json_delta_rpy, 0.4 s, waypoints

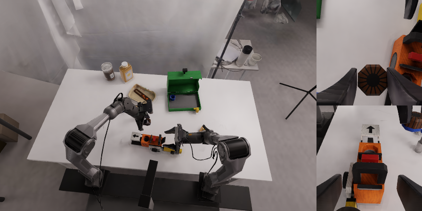R 198 -60 118, 8 89 -45, 100 -8 1, 69. L 284 49 156, 5 -48 -88, -99 -14 2, 34. Camera -150 -30 1059, 51 2 -86, 6 -100 1

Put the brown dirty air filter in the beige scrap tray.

{"right": {"position": {"x": 0.0, "y": -0.1, "z": 0.1}, "rotation": {"roll": 0.0, "pitch": 0.1, "yaw": -0.1}}, "left": {"position": {"x": 127.6, "y": 37.9, "z": -0.2}, "rotation": {"roll": 3.2, "pitch": -0.2, "yaw": 30.6}, "grip": 0.00}}
